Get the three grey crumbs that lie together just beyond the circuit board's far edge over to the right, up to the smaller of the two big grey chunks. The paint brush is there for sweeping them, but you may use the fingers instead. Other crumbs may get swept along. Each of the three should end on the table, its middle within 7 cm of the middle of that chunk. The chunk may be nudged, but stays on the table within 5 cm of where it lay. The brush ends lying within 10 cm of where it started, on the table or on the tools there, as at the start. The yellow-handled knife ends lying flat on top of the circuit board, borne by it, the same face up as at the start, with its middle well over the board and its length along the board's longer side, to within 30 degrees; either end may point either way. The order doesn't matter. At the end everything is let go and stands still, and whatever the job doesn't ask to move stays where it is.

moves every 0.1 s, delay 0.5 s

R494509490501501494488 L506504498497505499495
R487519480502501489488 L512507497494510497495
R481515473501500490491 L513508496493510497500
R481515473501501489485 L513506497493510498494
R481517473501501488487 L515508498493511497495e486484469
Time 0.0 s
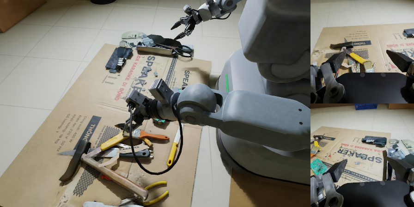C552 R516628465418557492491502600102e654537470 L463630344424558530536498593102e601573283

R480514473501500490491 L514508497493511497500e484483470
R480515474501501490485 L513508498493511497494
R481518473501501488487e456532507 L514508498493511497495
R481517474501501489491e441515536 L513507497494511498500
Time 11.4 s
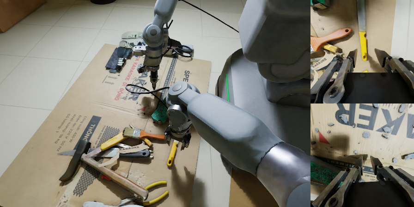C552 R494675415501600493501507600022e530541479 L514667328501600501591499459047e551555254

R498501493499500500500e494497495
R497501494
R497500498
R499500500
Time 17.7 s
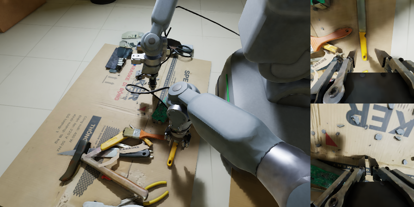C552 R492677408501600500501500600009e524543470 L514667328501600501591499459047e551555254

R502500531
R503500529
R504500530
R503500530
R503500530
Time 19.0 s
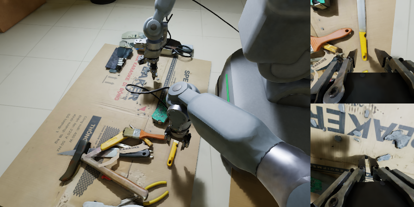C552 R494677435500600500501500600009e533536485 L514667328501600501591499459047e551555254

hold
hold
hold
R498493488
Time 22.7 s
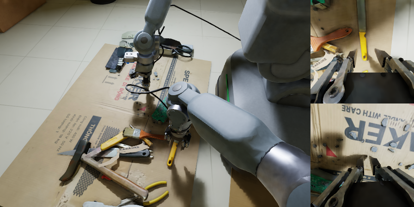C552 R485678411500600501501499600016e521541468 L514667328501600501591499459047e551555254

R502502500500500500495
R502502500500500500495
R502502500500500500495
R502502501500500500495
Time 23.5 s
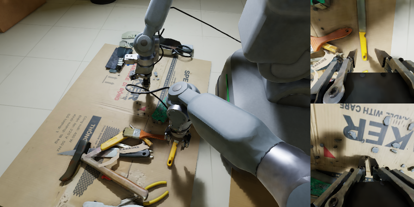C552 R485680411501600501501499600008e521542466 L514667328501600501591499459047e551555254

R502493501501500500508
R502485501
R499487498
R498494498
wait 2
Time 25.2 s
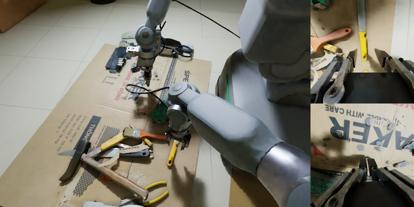C552 R487676421500600502501498600005e524538474 L514667328501600501591499459047e551555254

R503501517
R502500512
R501500509
R501503506e495494498
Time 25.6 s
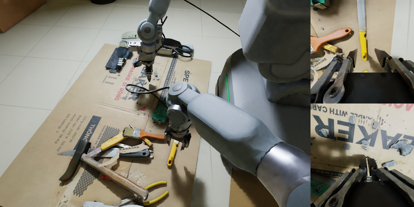C552 R488676432500600502501498600005e527535480 L514667328501600501591499459047e551555254

R502506505e494495496
R500506506
R500506505
R500507504
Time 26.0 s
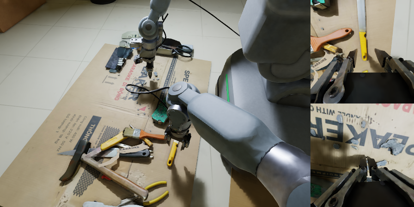C552 R489676437500600502501498600005e529534482 L514667328501600501591499459047e551555254

R502505502
R501503502
hold
hold
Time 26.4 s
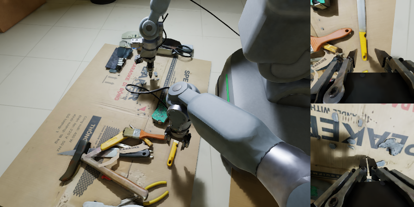C552 R489678439500600502501498600005e528533482 L514667328501600501591499459047e551555254

hold
hold
hold
R501500500500499499514
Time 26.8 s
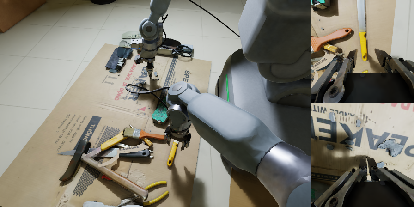C552 R489679440500600502501498600005e528533482 L514667328501600501591499459047e551555254

R501500500500499500512
R499500500500500500508
hold
hold
hold
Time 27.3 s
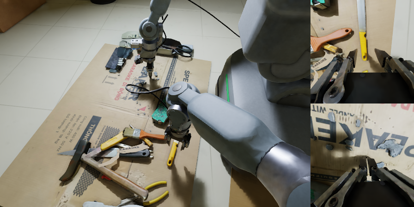C552 R489679440501600502501498600006e527533481 L514667328501600501591499459047e551555254

hold
R504485503499500500511
R508471507499500500511
R513464515500500501533
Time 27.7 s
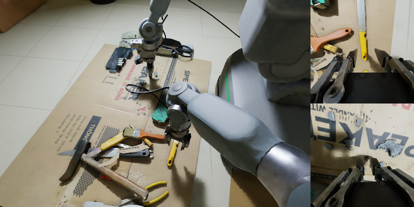C552 R489680440501600502500498600016e528533482 L514667328501600501591499459047e551555254

R519465516499500501527
R524466518499500500540
R523466519499500500530
R521465518499499500540
R522466519499499500531
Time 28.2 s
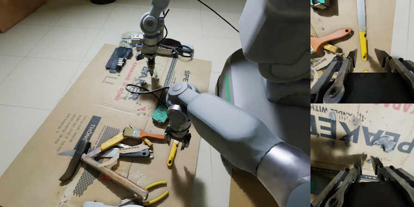C552 R492673442501600501501499600029e530528487 L514667328501600501591499459047e551555254

R513479510499500500520
R504492502500500500507
R500498498
hold
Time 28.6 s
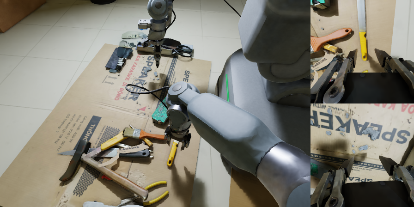C552 R501659450501600500501500600075e540518497 L514667328501600501591499459047e551555254

hold
hold
hold
hold
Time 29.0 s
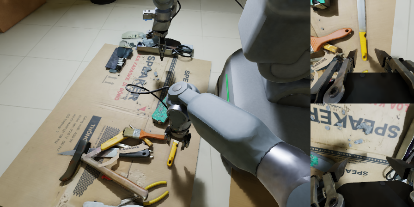C552 R505653454501600500501500600101e547512503 L514667328501600501591499459047e551555255

hold
L499511503500497500500
L498523506500495500500
L499526505500495500500
L500523501500496500500e514518513
L501517499e515515511
L502514499
L500508498499500500460
L500503499499500500460
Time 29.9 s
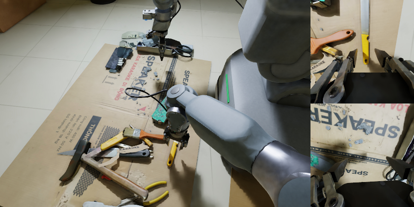C552 R505652454501600500501500600101e547512503 L513672330501600501593500463047e552559257

L501500500500500500465
L500500500500500500481
L499500500500500500481
L500500500500500500481
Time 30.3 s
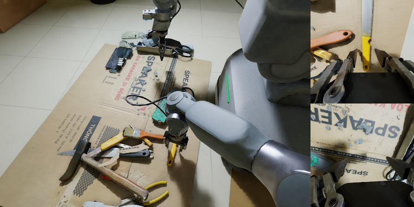C552 R505652454501600500501500600101e547512503 L513679330501600501594500465041e556564261

L500488500
L500475500
L498468501e508493492
L498468502e510495494
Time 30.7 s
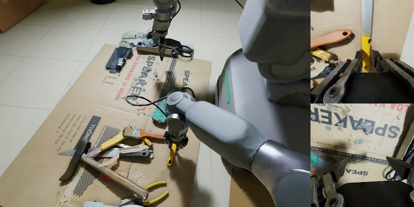C552 R505652454501600500501500600101e547512503 L513679330501600501594499465020e556563261

L500481502
L499493501
hold
hold
hold
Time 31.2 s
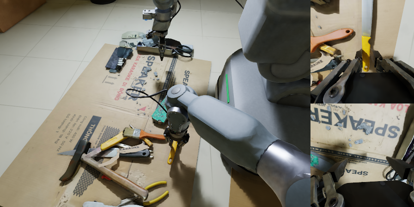C552 R505652454501600500501500600101e547512503 L514670329501600500594499465020e557562259

L497500514500502500490
L495500529500503500490
L494499540501503500490
L496499526e498518520
L495500525500503500490e500518521
L496501530500503500490
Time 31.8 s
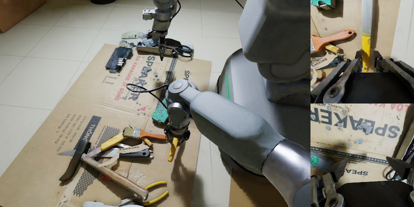C552 R505652454501600500501500600101e547512503 L513667331501600501594499465020e558562259

L494500539501504500490
L496500525
L495500525500502500490
L495500530499503500490e493515528
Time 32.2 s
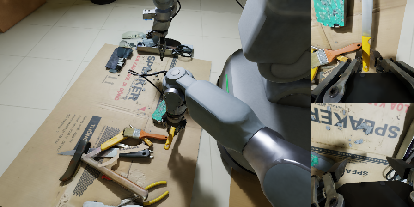C552 R505652454501600500501500600101e547512503 L511667342501600501592499461020e554569267

L494499539500504500490e492517534
L496500526
L495501523500502500490
L495502526500503500490
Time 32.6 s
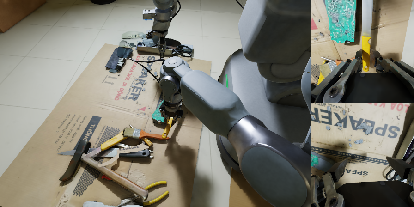C552 R505652454501600500501500600101e547512503 L510667354501600501590499457020e551575277

L496501530501503500490
L496501522500503500490
L497501515
L498504511e502505514
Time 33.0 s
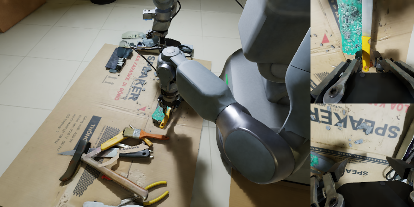C552 R505652454501600500501500600101e547512503 L508667366501600500589499454020e548580287

L498507509e505505512
L501508508
L500507505
L499506505500501500490
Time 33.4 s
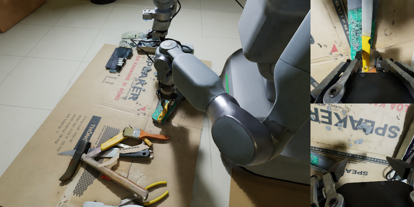C552 R505652454501600500501500600101e547512503 L507667377501600501587499450020e545582295

L499505506
L499505506
L499504505
L500502503
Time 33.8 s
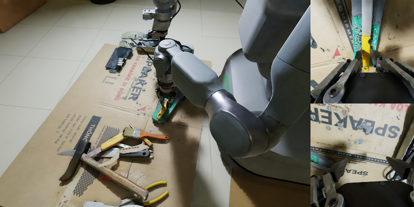C552 R505652454501600500501500600101e547512503 L506669379501600501587499450020e545584299

hold
hold
hold
hold
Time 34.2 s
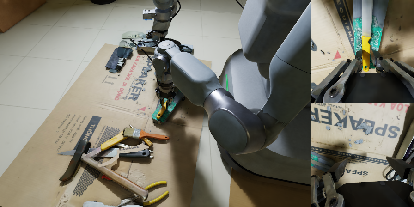C552 R505652454501600500501500600101e547512503 L506671381502600501586499450020e545584301

hold
hold
L500500500500501500519
L500500500500501500519
L500500500500500500516
L500500499500500500505
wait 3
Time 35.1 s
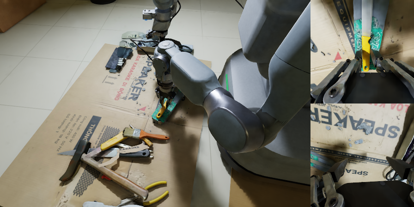C552 R505652454501600500501500600101e547512503 L506671382501600501586499449028e545584302

L500485499
L499470497
L494466496502497506520
L492470492503494511520
L497475488504493511536
L496476487504492512526e535501482
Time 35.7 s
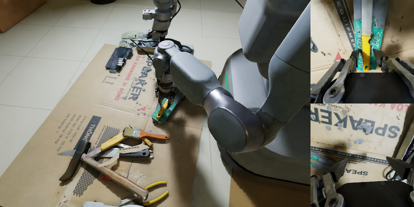C552 R505652454501600500501500600101e547512503 L507670381502600500586498449038e545584300

L495476485504492512538e543503486
L499477487505491511526
L499486492503495507516
L503495497e512501499
